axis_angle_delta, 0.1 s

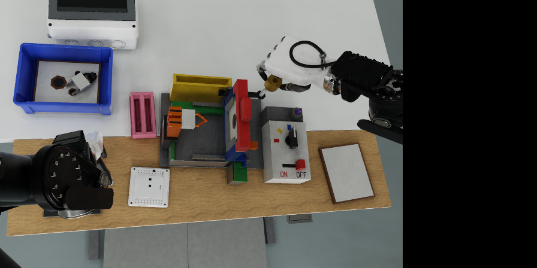R 456 -68 160, -29 16 -94, 47 88 1, 30, tips -112 113 151, -125 167 165, -106 114 121, -122 112 104, -143 110 95. L 301 270 51, -19 -53 -83, 88 29 -38, 59, tips 47 100 186, 50 191 196, 52 125 145, 71 129 131, 93 133 126. Camera 153 203 774, 29 -17 -94, -4 -98 17

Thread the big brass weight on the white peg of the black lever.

right position: -0.1 0.6 0.0; rotation: -0.12 -0.05 0.99 0.5; gripper: 1.6; ring: 0.0 0.0 0.0
left position: 0.0 0.0 0.0; rotation: 0.64 0.54 0.54 0.1; gripper: 6.5; thumb: 0.0 0.0 0.0; index: 0.0 0.0 0.0
